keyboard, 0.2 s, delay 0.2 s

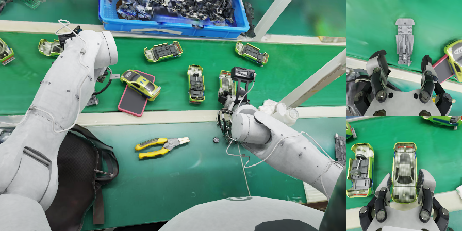R 388 815 493, 2 58 82, 100 1 -3, 57. L -82 792 455, -11 96 24, 91 0 41, 73. Camera 851, 21 89 41, 97 -23 0

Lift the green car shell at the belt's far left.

R> r1 z20
